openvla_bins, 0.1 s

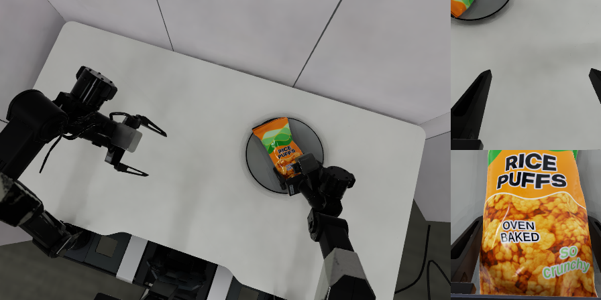R 188 40 819, -33 -56 76, 91 -41 9, 95. L -164 8 646, 71 41 57, -38 91 -18, 95. Camera 844, 0 -19 -98

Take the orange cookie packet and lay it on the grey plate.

128 127 127 129 128 128 255 128 128 128 128 128 128 255
